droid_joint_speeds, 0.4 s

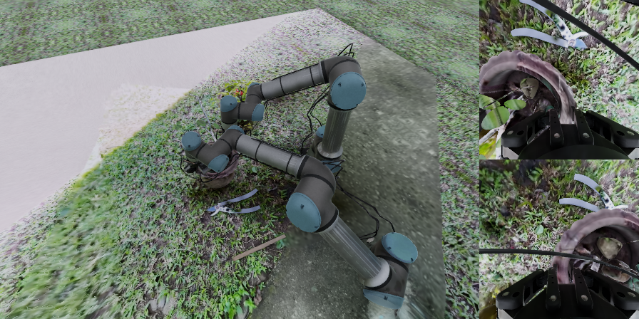R joints 69 -84 111 -117 -90 43, 510 -355 159, 0 0 -100, 89 45 0, 28. L joints 45 -35 40 -107 -102 18, 685 -266 156, -1 -29 -96, 90 42 -14, 30. Camera 645 492 1130, -13 -62 -78, -98 21 0

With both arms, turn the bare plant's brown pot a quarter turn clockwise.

[0.00, 0.00, 0.00, 0.00, 0.00, 0.00, 0.39, 0.00, 0.00, 0.00, 0.00, 0.00, 0.00, 0.39]
